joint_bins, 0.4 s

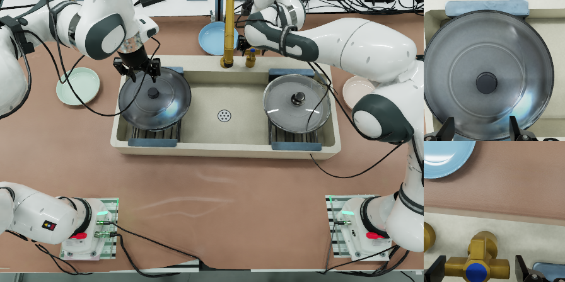R joints 36 39 -6 -77 5 120 27, 630 -126 174, 5 4 -100, 5 -100 -3, 79. L joints -20 -7 -9 -121 -3 111 -26, 433 268 303, -3 1 -100, -4 -100 -1, 65. Camera -38 30 1035, 32 1 -95, 0 -100 -2

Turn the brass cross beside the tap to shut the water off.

128 128 128 128 129 128 128 72 128 128 128 128 128 128 128 185
